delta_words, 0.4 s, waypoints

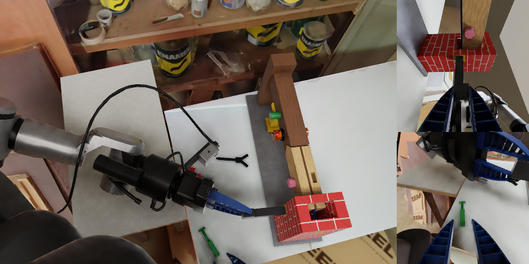R 54 735 22, -48 41 78, 85 1 52, 29. L 92 667 116, 93 1 -37, 1 -100 1, 25. Camera 775, 0 91 41, 100 0 0

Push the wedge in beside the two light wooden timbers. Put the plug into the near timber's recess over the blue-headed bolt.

R right 0 open 1 L right 8 away 1 tipaway 0 close 25
